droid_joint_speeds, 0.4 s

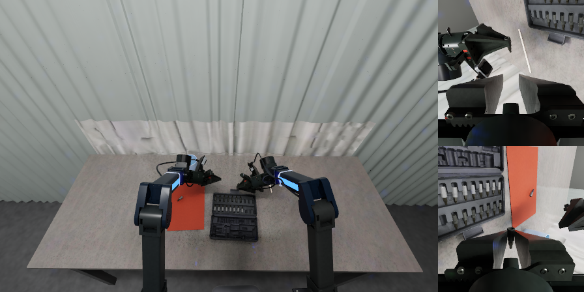R joints 11 128 86 -25 -44 27, 445 -48 156, 13 75 -65, 7 65 76, 11. L joints -6 125 85 -17 58 -11, 460 54 206, 16 -87 -46, 31 49 -82, 22. Camera -56 67 1016, 67 -2 -74, -3 -100 0

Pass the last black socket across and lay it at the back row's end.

[0.13, 0.06, -0.12, 0.66, -0.23, -0.12, 1.00, -0.06, 0.04, 0.03, 0.08, -0.04, -0.10, 0.74]
